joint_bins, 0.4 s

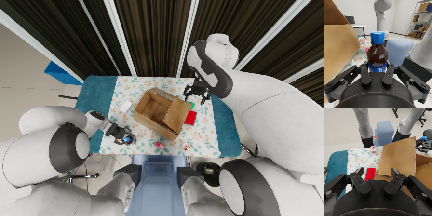R joints 0 20 3 -90 6 77 148, 509 -193 290, -55 10 -83, 17 99 0, 85. L joints 0 27 22 -137 -43 90 130, 289 213 76, -44 -83 -34, -88 47 -1, 53. Camera 249 -12 842, 36 1 -93, 5 -100 1

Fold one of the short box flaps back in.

125 124 126 131 125 127 114 255 128 128 128 129 128 128 128 38
